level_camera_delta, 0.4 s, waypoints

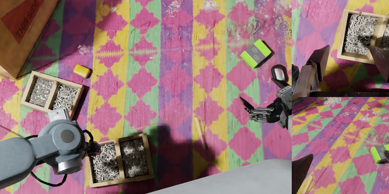R 294 952 284, -41 57 71, 86 -1 51, 101. L -170 1036 109, 0 100 1, 94 0 33, 59. Camera 1183, 0 96 26, 100 0 0

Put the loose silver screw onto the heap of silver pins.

done
